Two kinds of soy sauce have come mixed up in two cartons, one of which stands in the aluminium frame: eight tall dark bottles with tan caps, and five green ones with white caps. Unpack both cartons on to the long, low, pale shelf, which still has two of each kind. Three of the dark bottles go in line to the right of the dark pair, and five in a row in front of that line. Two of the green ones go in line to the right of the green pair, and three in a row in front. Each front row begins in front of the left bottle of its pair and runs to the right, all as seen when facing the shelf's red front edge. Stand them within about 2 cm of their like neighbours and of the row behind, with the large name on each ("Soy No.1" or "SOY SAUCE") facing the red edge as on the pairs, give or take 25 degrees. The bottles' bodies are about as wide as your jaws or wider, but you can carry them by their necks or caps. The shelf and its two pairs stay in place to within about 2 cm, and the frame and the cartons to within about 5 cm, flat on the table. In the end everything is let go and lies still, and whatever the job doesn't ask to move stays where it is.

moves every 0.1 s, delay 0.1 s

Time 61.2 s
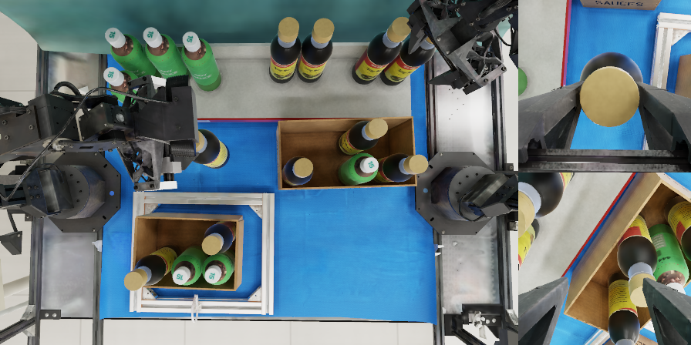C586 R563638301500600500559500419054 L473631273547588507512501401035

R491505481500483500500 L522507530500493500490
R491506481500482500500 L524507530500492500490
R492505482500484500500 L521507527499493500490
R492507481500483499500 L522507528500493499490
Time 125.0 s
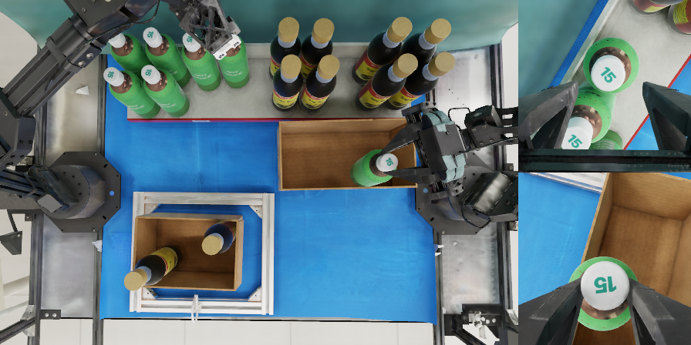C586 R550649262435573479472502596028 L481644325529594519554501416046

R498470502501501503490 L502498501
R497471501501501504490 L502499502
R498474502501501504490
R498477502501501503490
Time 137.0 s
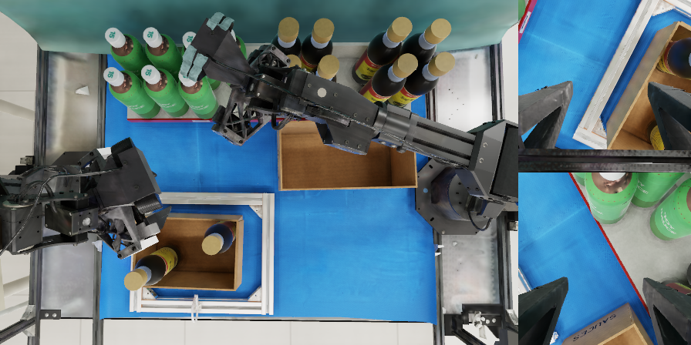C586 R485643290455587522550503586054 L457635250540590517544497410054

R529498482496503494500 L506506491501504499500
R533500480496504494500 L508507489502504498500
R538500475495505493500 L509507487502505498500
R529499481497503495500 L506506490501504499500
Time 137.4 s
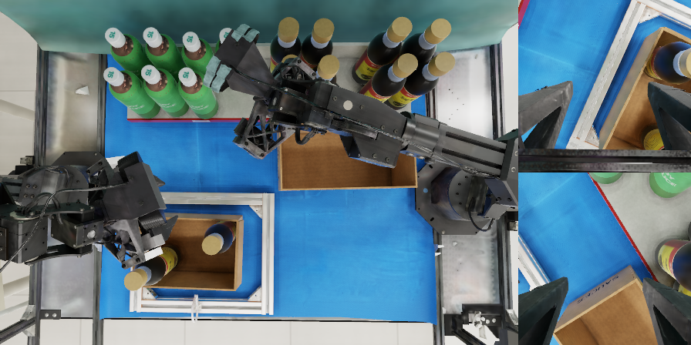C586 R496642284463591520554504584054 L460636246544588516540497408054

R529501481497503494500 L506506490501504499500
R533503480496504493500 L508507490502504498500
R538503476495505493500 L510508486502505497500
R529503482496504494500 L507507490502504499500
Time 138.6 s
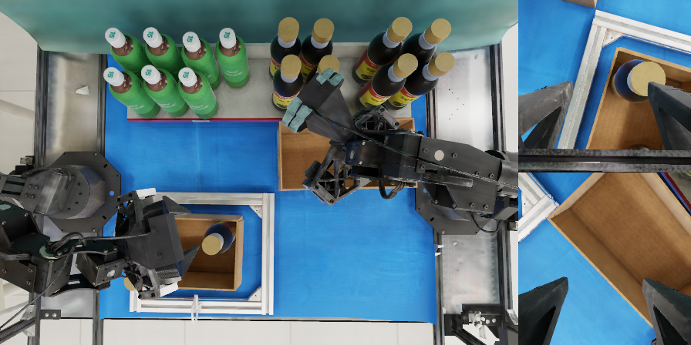C586 R527640264481598512566504575054 L469639234555583512526497404054

R529507483497503494500 L505508492502503499500
R532508481497503493500 L505510492502503499500
R537507478496504492500 L506511490502504499500
R528507483497502493500 L504509493502503499500
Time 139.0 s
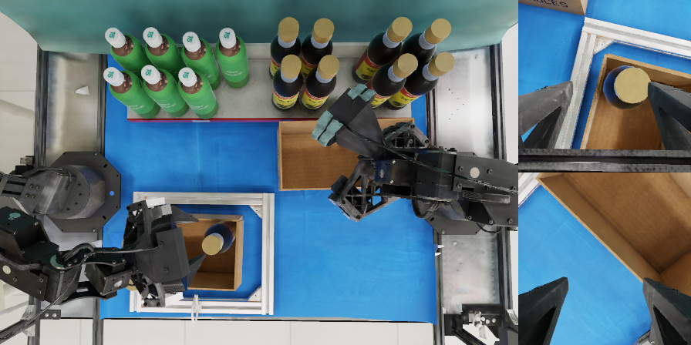C586 R537639258486599508569504572054 L471641230557581511522497402054

R529508483497502493500 L504510494501503499500
R532509481497503493500 L504511494501503499500
R536508478497503493500 L505512493502503500500
R534508480497503493500 L504513493502502500500
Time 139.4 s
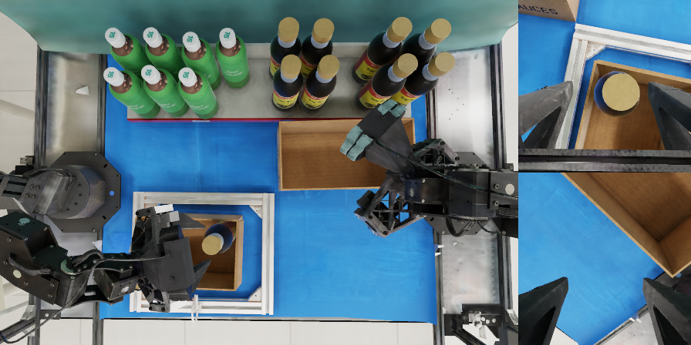C586 R548639251490599505571503570054 L474643227559580509518498402054

R530508483498502493500 L502514495502502501500
R525509486498502494500 L501513496
R520509489498502494500 L500511498
R514509493499501495500 L500509499
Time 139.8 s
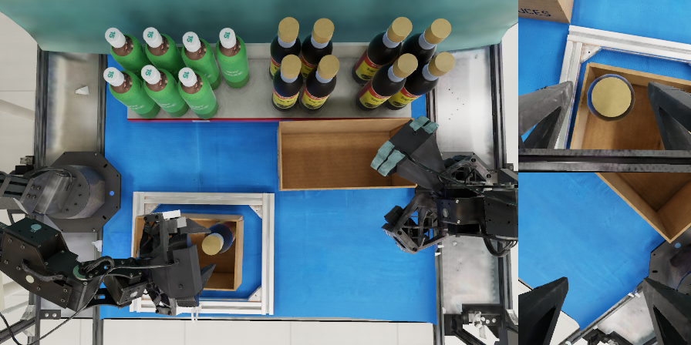C586 R557639246493600502573503568054 L475646225559580509517499401054

R511509494500501495500 L499509500
R510510494500501495500 L498510501
R510509494500501495500 L498510500
R509509495500501495500 L498510501
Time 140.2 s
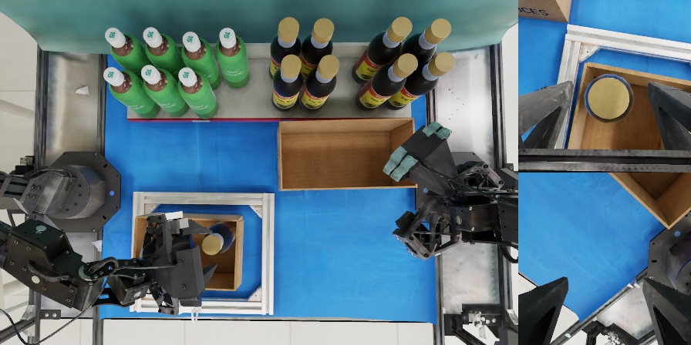C586 R561639244494600501574504568054 L475648225559580509517499401054

R509509495500501495500 L498510501
R509509495500501495500 L498509501
R507509496500501495500 L498509501
R504509498500501495500 L498507501
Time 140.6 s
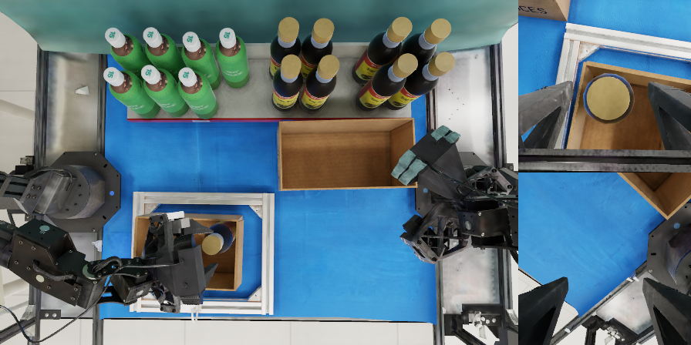C586 R564639242495600500574504567054 L475650225559580509517499401054

R502509499500501495500 L498505501
R502509500501501495500 L498504502
R501509500501501496500 L498504501
R501509500501501496500 L498503501
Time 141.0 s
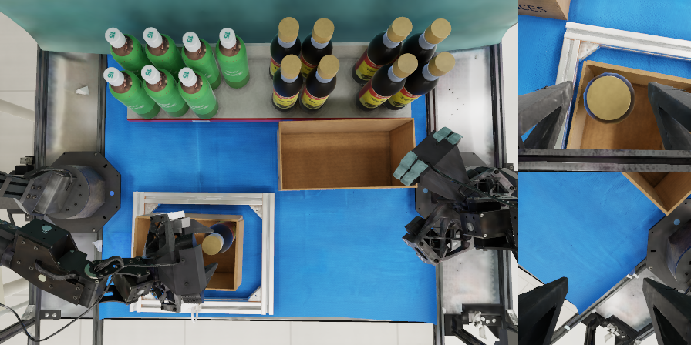C586 R564639242496600500575503567054 L475651225559580510516500401054

R500507500501500497500
R500505500
R500503500
hold
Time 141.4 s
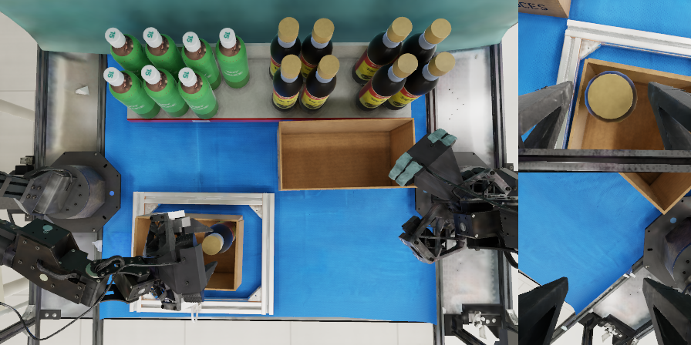C586 R565640242499600500575501567054 L475652225558581510516500401054

hold
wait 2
L500509500
L499520499500501499500
L499526499
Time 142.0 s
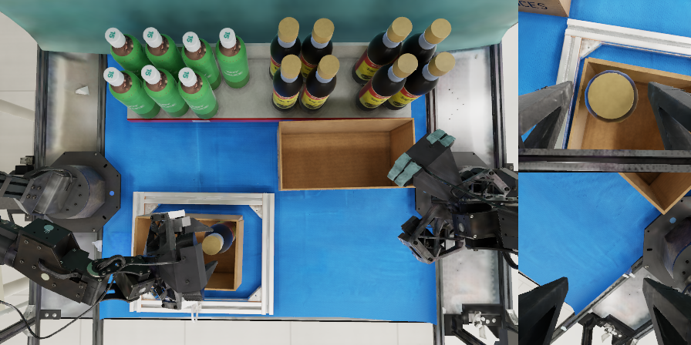C586 R565641242499600501575500567054 L475655225559580510517500401054

L500527498
L500521499
L501517499
L501511499
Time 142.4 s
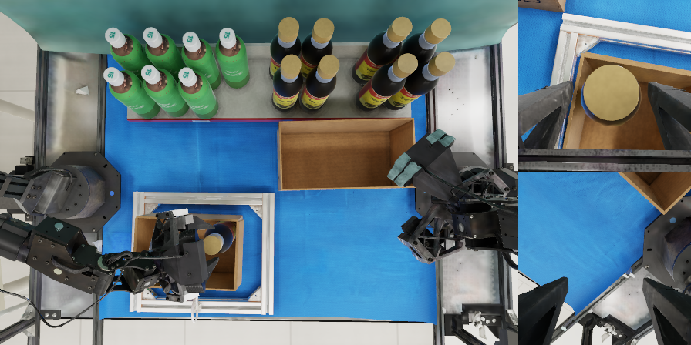C586 R565641242499600501575500567054 L474662225560580509516499401054

L500508499
L500505499500500501460
L500504499500500501460
L500504499500500501460
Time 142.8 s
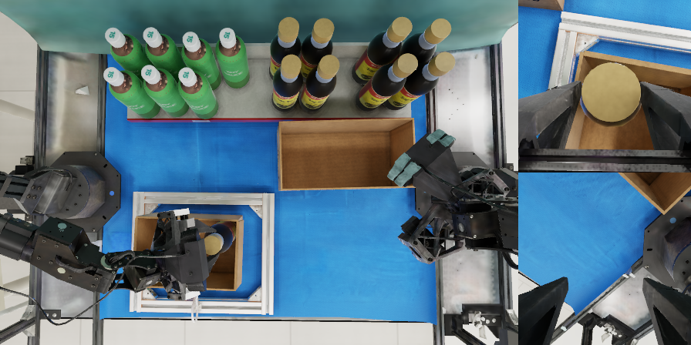C586 R565641242499600501575500567054 L474663225560580509516499401038

L500504499500500501466
L500504499500500501466
L500503499500500501466
L500497499
L500491500
L500478499
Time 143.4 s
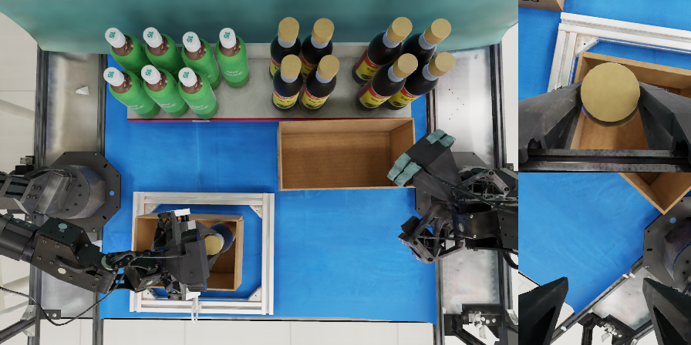C586 R565641242499600501575500567054 L475663225560580509516499401035

L500464500
L502446500
L504433499499500496490
L503426500499500495490
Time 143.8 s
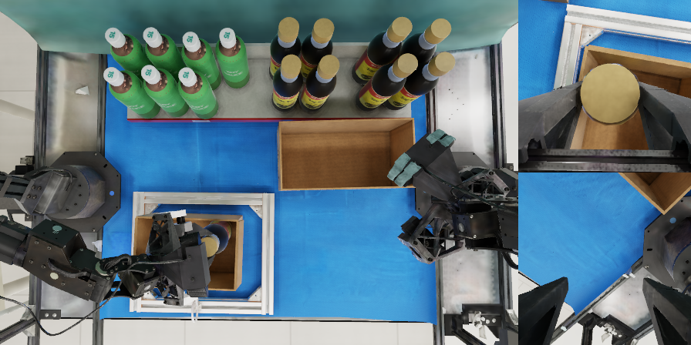C586 R565641242499600501575500567054 L473656225555583511516502401035

L502424501499500494490
L501424501498501494490
L500425501498501494490
L500446501498500495490
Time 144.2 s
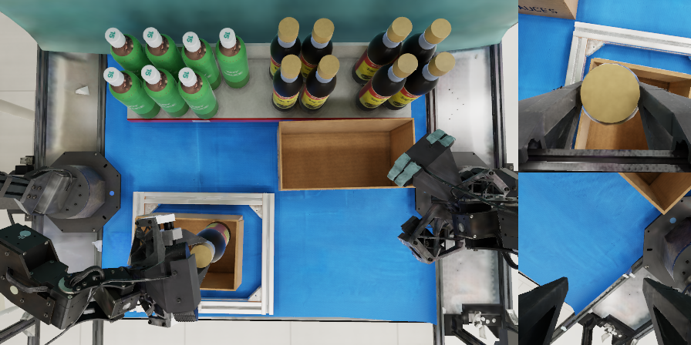C586 R565641242499600501575500567054 L474633225556582510516501401035

L501468501499500496490
L501482501499500496490
L501485501499500496490
L501485501499501496490
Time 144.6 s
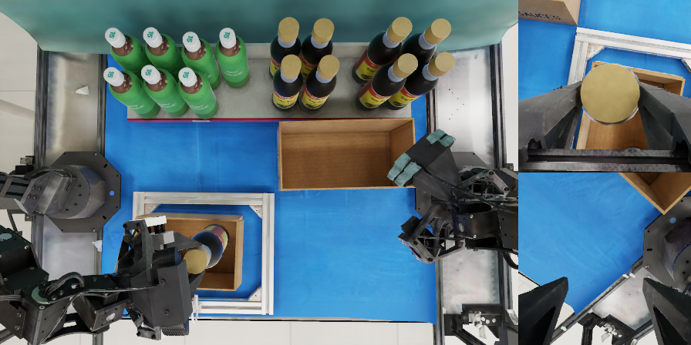C586 R565641242499600501575500567054 L474629225556582510516501401035

L501485501499501496490
L501487501499500496490
L500490502499500497490
L500493502
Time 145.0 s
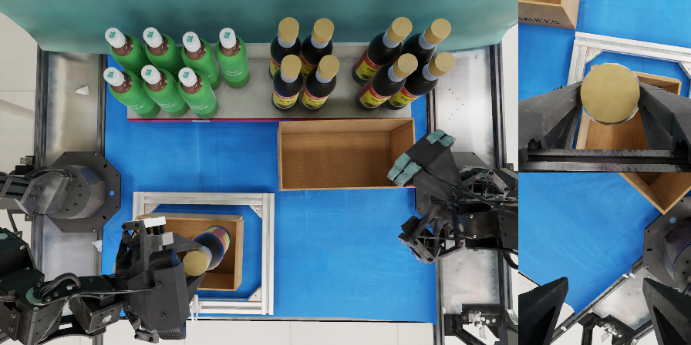C586 R565641242499600501575500567054 L474627224557581509516500401035

L499495502
L499497501
L500498501
hold
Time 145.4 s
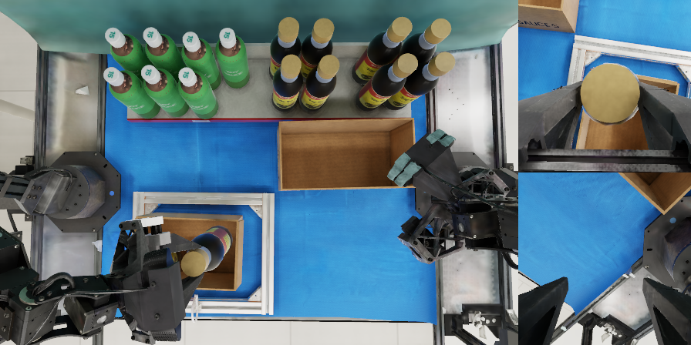C586 R565641242499600501575500567054 L474625224559581509515500401035

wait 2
L508500502
L516498503501499500490
L528500505501497500490
L536504505501497501490
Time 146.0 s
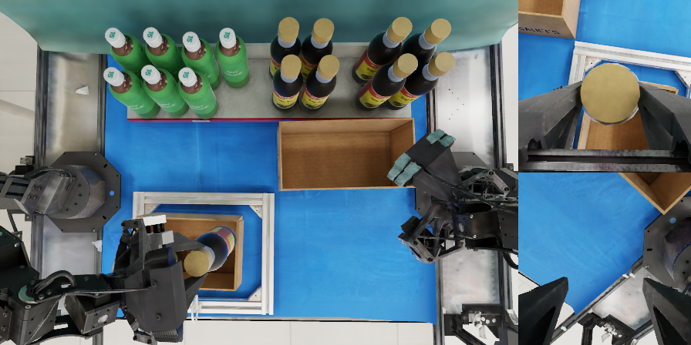C586 R565641242499600501575500567054 L477623225560580509516499401035

L541507507500497501490
L543509507500496501490
L530508505500497501490
L529509504500498501490
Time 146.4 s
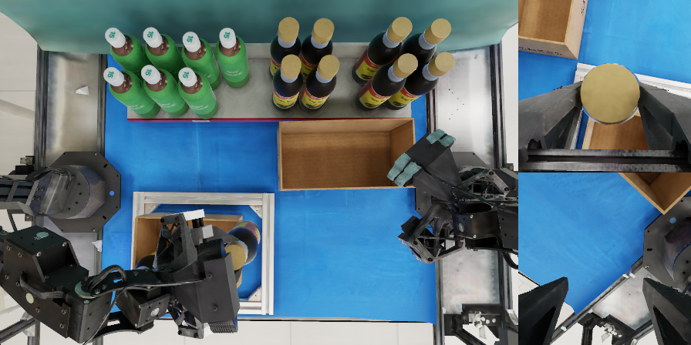C586 R565641242499600501575500567054 L490624227559580512519500402035

L533509505500498501490
L539515508500496501490
L539519510500496501490
L529517508500497501490
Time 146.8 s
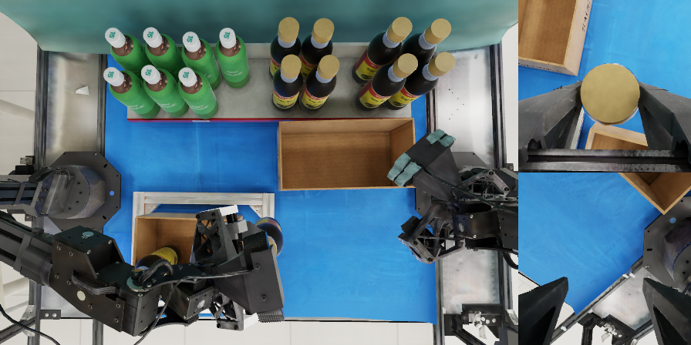C586 R565641242499600501575500567054 L501627229559580514522500403035

L527519507500497501490
L529522507499497500490
L524521506
L523523508499497500490
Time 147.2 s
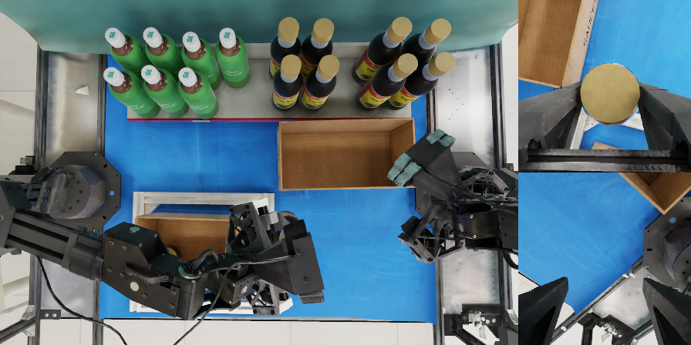C586 R565641242499600501575500567054 L511634232558580515525501403035

L524526509500496500490
L520523507500497500490
L519525508500497500490
L519525508499496500490
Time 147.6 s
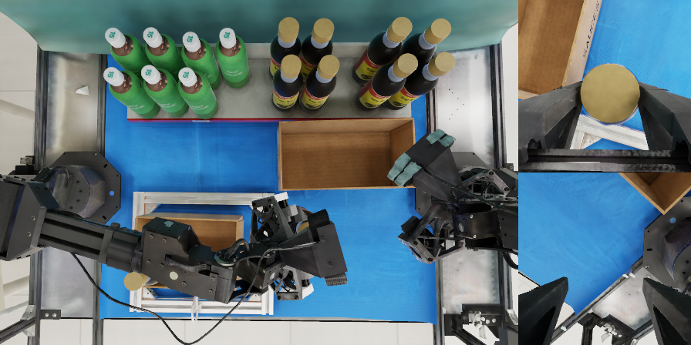C586 R565641242499600501575500567054 L518643234557580517528501404035

L515522508499497500490
L512520507
L510518506500498499490
L508520505
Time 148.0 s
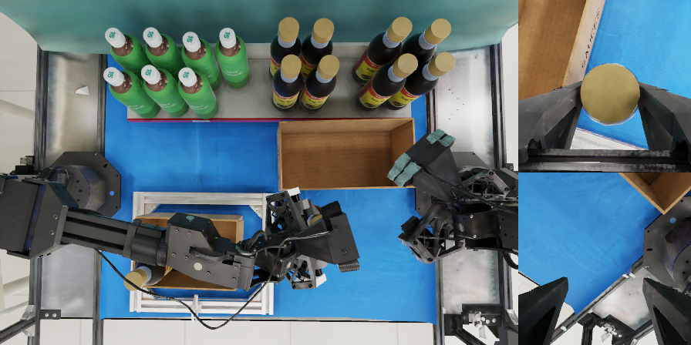C586 R565641242499600501575500567054 L524649236558580518530500405035

L505519505500497501490
L503518504500498502490
L502516504
L501515504
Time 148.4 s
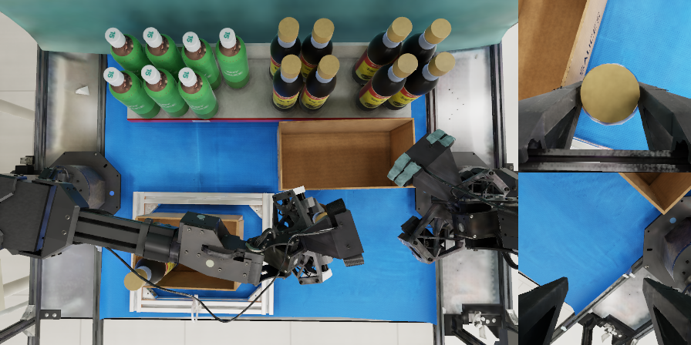C586 R565641242499600501575500567054 L527654237558580519531500405035

L500514504
L500514505
L500514504500498501490
L499512504
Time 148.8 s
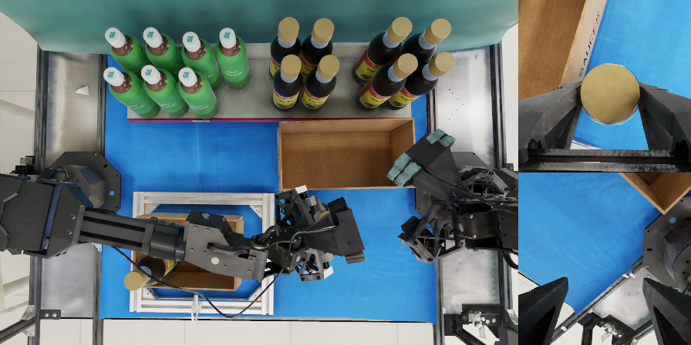C586 R565641242499600501575500567054 L528657237558579519532500405035

L499509503
L498507502
L497506502
L497505503
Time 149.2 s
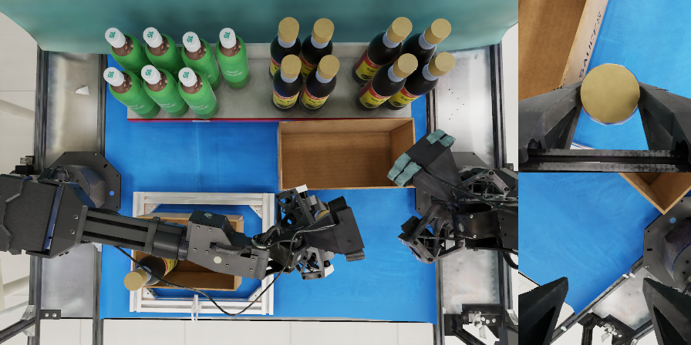C586 R565641242499600501575500567054 L528658237558579519532500405035

L497505502
L498502502
L499501502
L499500502
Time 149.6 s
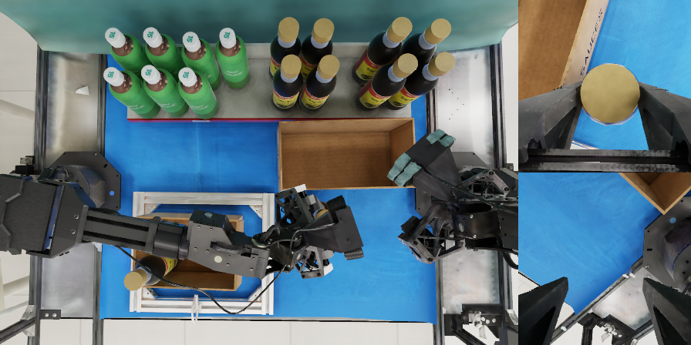C586 R565641242499600501575500567054 L527659238557580520533500405035

hold
hold
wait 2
L500504499
L501508500
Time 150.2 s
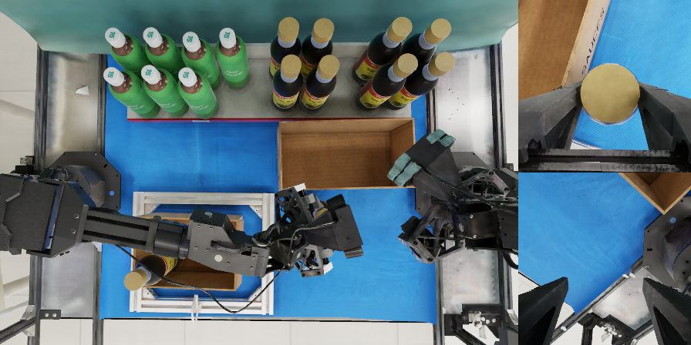C586 R565641242499600501575500567054 L527660238556580520533500406035

L501511500
L501511499
L501511500
L501508500
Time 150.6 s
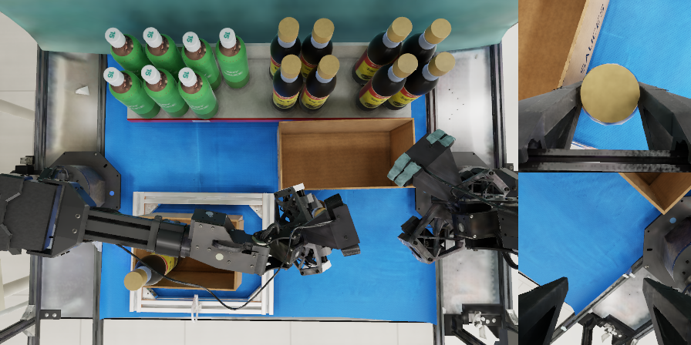C586 R565641242499600501575500567054 L527663238556580520533500406035

L501506500500500501520
L501504500500500501520
L501504500500500501517
L501504500
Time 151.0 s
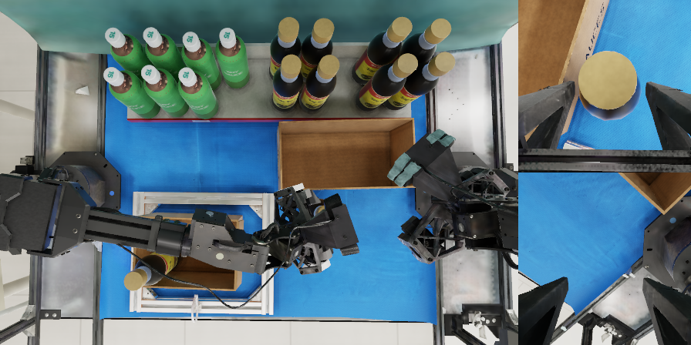C586 R565641242499600501575500567054 L527664238557580520533500406052

L501504500
L501504500
L500505499
L500490499
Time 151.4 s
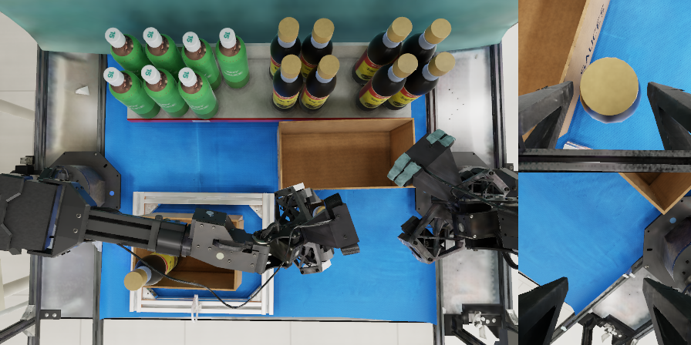C586 R565641242499600501575500567054 L527664238557580520533500406053

L500475499
L499463499
L498459500
L499472500
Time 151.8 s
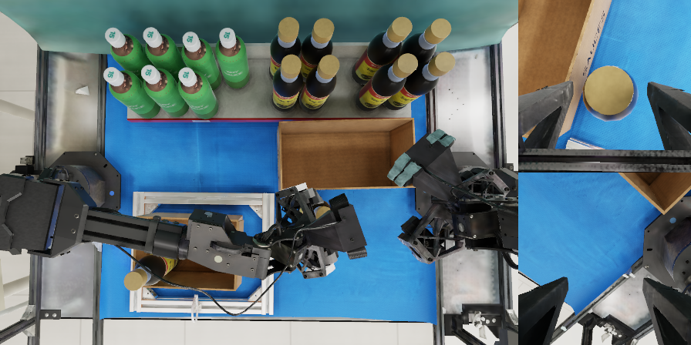C586 R565641242499600501575500567054 L528655238556580520533500406053

L499480500
L499483500
R497500500 L490488496500499501500
R494500499 L482494493500497502500
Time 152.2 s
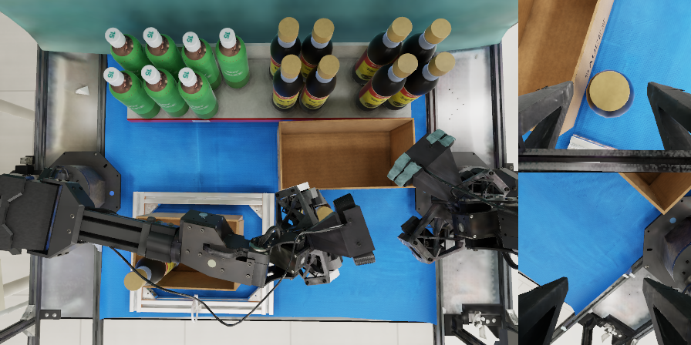C586 R564641242499600501575500567054 L527647238556581520534500406053

R488499499500501500500 L470495487501496502500
R484497498 L461492481501496502500
R487497499500502502500 L468492482501498501500
R487497499500503502500 L467494482501498502500
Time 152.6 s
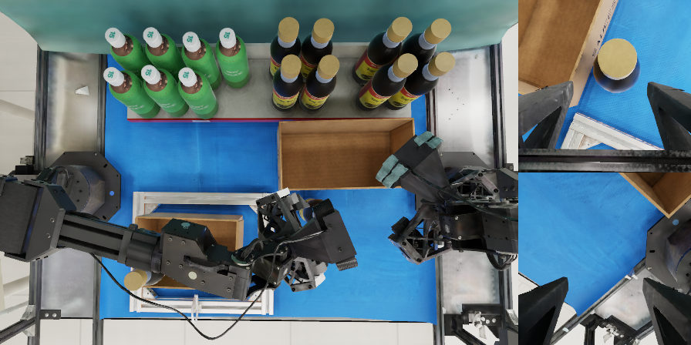C586 R561642241501600501575499566054 L517646235553582524540501408053

R484496498499502502500 L463495484501496502500
R483496499 L460495484502496502500
R482496499500502502500 L458496481502497502500
R482497499500503502500 L457498481502497502500
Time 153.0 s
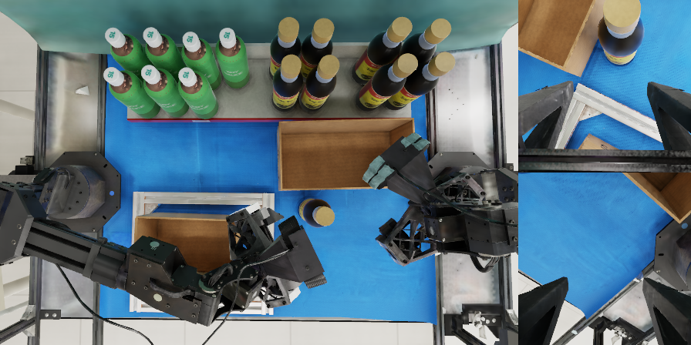C586 R557642240500600501576499565054 L507644231549582528545503411053

R481497499500503502500 L456498482501496502500
R486497499 L468499487
R486497499500502502500 L468500488502498501500
R483497499500502502500 L464501488502498501500
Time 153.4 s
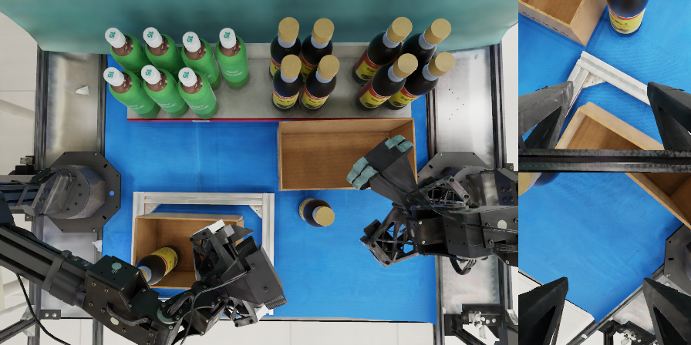C586 R551642240501600501577499563054 L494643226547583531550504413053

R480497499500503503500 L458501484501498501500
R485496500500503502500 L468502487
R486497500499502502500 L468503488502499500500
R484498500499502502500 L464504489
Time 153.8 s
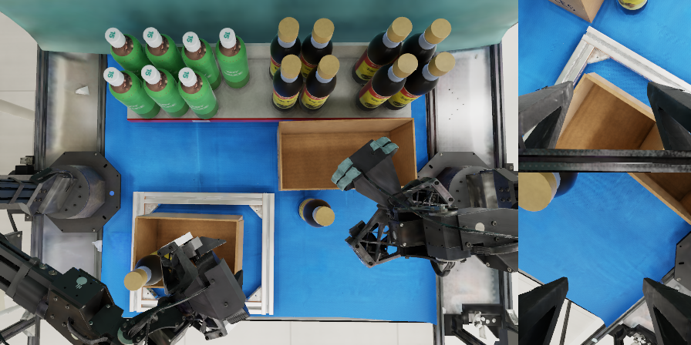C586 R546643239500600501579499562054 L483642222546582532553503415053

R481498500500503503500 L458504486502499500500
R485497500500503503500 L468503488
R485497501500503502500 L468505489501500501500
R483498500500503502500 L464506490501499501500
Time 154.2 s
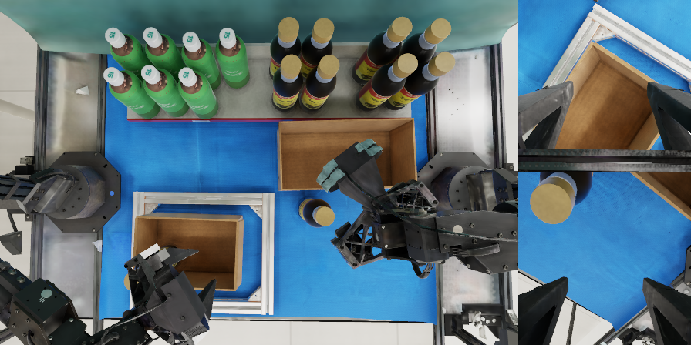C586 R541644238500600501580500560054 L471642218547582533554502416053

R482499500500503502500 L458507488501499500500
R487497501500502503500 L469506489
R487498501500502503500 L470507490
R484499501499502503500 L466510491502501500500
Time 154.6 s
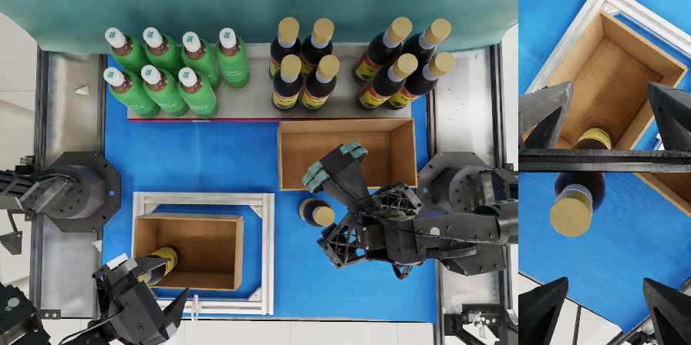C586 R537645237500600501581499559054 L461642215548582532556500417053

R483500501499503502500 L462510489
R484502501500503502500 L460511489502502500500
R485503501500503502500 L463513491502501500500
R487502501500503502500 L469513493
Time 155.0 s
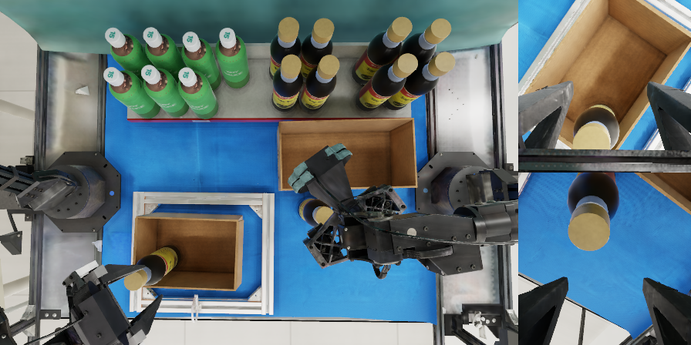C586 R531648237501600501582499558054 L447643211549582531556498417053

R489502501 L475514494503502500500
R491502501 L480515496503502500500
R492501501 L483514497503501501500
R494501502 L487513498503501501500
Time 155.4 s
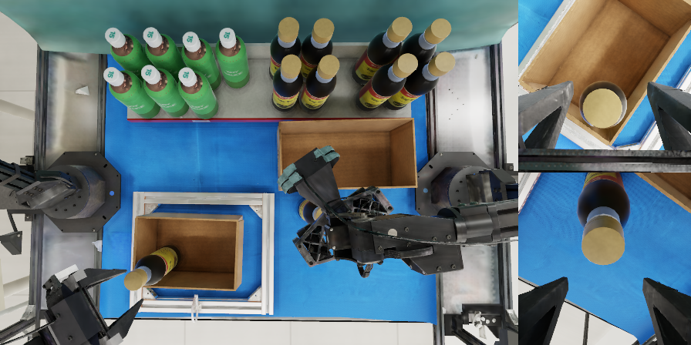C586 R528651236501600501582499557054 L440646209550581529555496417053

R496499502 L491510499504501501500
R498499502 L495511500503501501500
R499501502 L497513501504501501500
R500504502 L497515501504500501500
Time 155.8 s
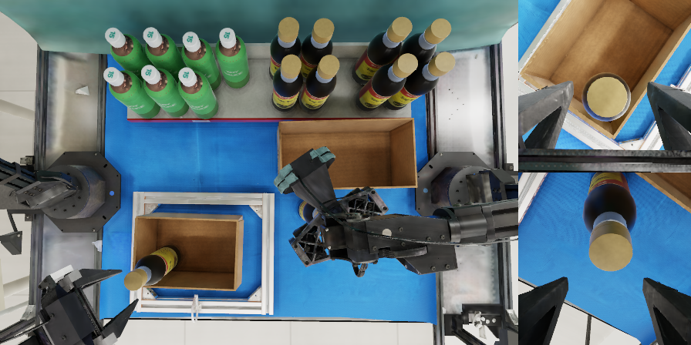C586 R527652236500600500582500557054 L438647209550581530555497417053

R500506502 L498516500503500501500
R500506502 L498516500503501501500
R501503502 L498513500504501501500
R501500502 L498510500504501501500
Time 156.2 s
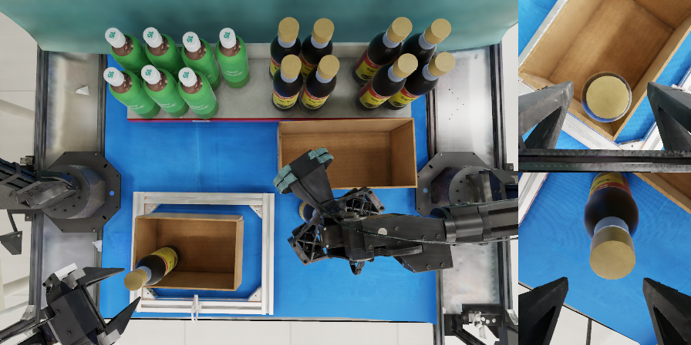C586 R527655236500600500582500557054 L438650209550581529555496417053

R501498502 L498509500504501501500
R501497502 L498509501504501501500
R501497502 L498508501504501501500
R501497502 L498508500504501501500
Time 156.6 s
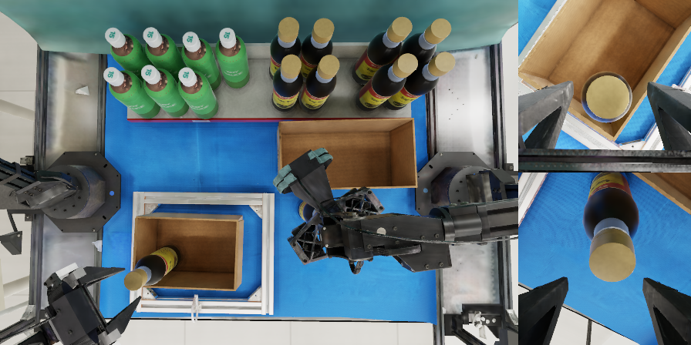C586 R527655236500600500582500557054 L438650209550581530555496417053

R501497502 L498506500
R501496502 L499504500
R501497502 L499502500
R500498501
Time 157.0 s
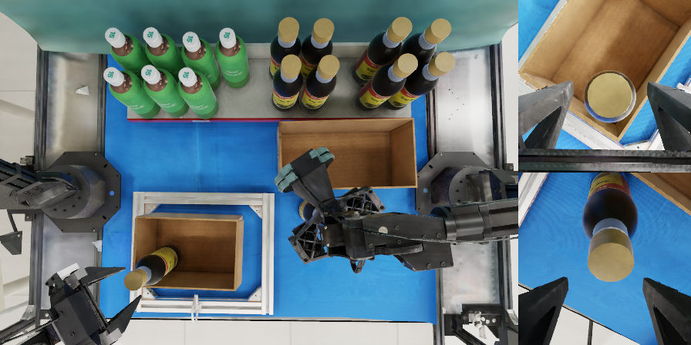C586 R527655237499600500583500556054 L438652209550581531554499416053

hold
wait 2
R501510501
R501521503500500499500
R501528502
